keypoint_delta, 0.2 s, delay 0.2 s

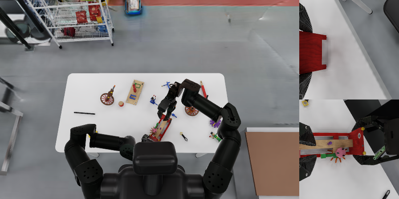R 69 1222 360, -24 88 -41, -83 3 55, 19. L 20 1309 244, 26 87 43, -86 0 52, 74. Camera 1346, -1 93 37, 100 1 0

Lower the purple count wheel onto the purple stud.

R548473466514509510505514533 L500500500535500479465500521
